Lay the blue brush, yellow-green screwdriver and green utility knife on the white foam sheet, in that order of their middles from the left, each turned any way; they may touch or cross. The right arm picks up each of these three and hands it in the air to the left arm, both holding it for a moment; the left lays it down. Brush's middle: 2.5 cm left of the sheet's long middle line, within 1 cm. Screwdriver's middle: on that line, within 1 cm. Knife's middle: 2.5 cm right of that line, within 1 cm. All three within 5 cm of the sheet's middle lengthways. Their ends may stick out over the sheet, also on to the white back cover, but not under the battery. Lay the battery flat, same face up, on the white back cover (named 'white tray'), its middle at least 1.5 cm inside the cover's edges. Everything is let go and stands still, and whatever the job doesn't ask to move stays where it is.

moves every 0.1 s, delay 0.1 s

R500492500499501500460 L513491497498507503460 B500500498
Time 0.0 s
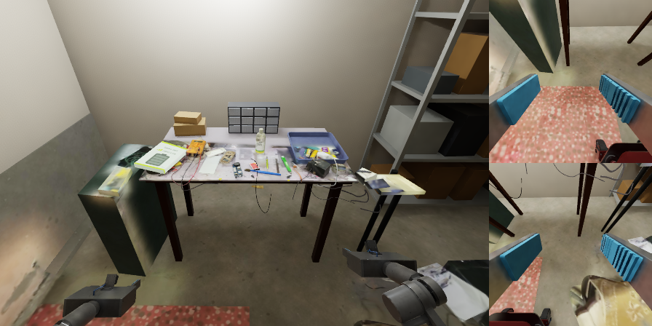C534 R594666368501566575600501499075e601628249 L405684353498567574600502501074e402632232 E500534

R500482500498502501460 L529486492495515505460
R500478501498503501471e512494513 L534483491494518505477
R500478501498503501484e516492515 L534483491494518505490
R501478500498503500493 L534483490494517505500
R500478501498503500500 L534483490493517505500
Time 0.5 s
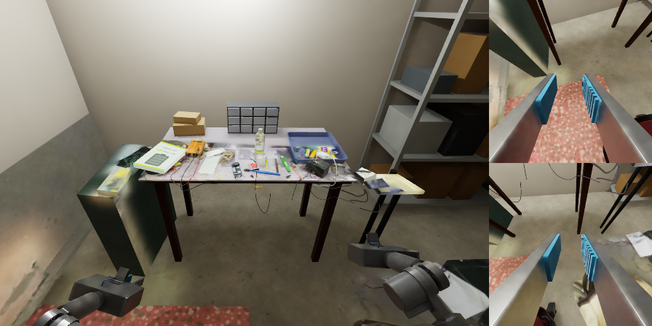C534 R594658368503570572600503494025e604626254 L418675350510573568596511475031e394630238 E500534

R500479501498503500500e508492516 L533483491493517506500
R499478501498503501500e510491517 L533482491494518506500
R501478501498502500500 L533482490494518505500
R500478501498502501500 L532483490494517505500
R499478500498503501500 L533482491494517506500
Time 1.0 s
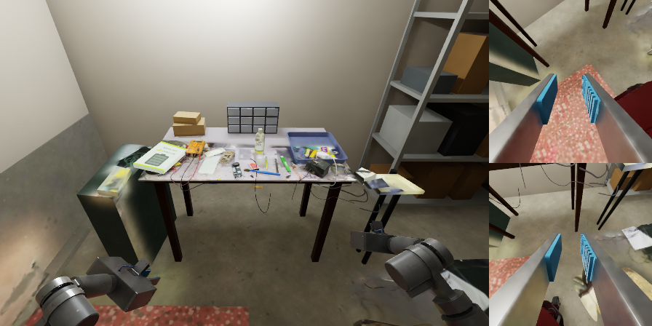C534 R594648368506574567599503488023e606622263 L434664347520581554582516445030e390626254 E500534

R499478501498503501500 L533482491494518506500
R499479501498502501500 L532482490494518506500
R499479501498503501500 L532482490494517506500
R499478501498503501500 L533481491494517506500
R499478501498502501500e500487518 L532481491494518506500
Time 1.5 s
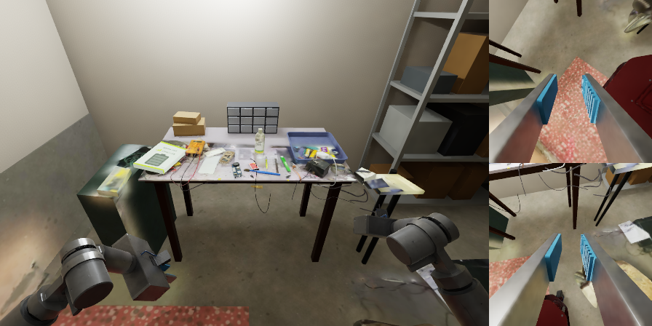C534 R594637368509577563598504482023e604617272 L450653343525589539558518421030e394618273 E500534

R499479500498503501500e500487517 L532481490494518506500
R500479500498503500500 L532481490494517506500
R499479501498502501500 L531481490494517506500
R499479501498503501500 L531481490494517506500
R499479501498503501500 L531481490494517506500
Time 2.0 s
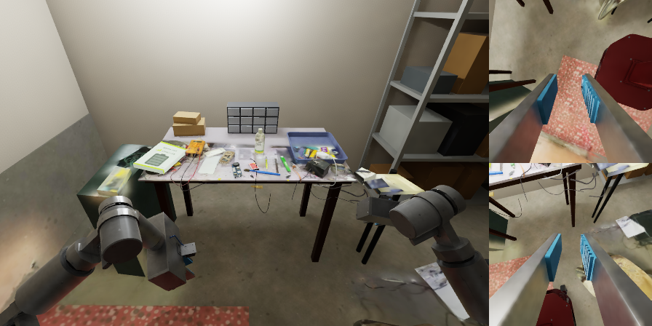C534 R594627368511581558597504476023e602610281 L466642339524595521528514405030e407605290 E500534

R499479501498502501500 L531481490494518506500
R499479500498503501500 L531481490494518506500
R499479500498503501500 L531481491494517506500
R499479501498502501500 L530481491494517506500
R499479501498503501500 L530480490495517506500e532454511
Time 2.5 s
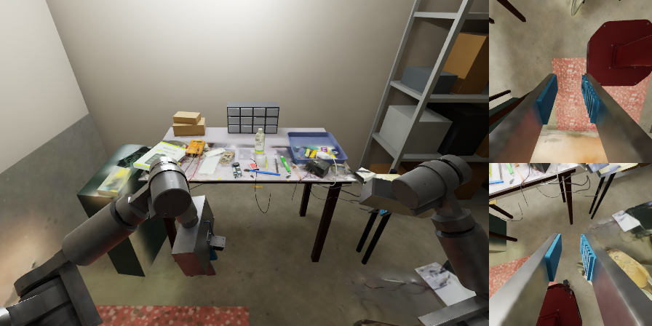C534 R594617368513584553595504470023e600602289 L482632335517598504495505400030e423588300 E500534

R499487501 L518489493497509504500e516471507
R499496501 L505498497
L500502498
L500502498
L499503498
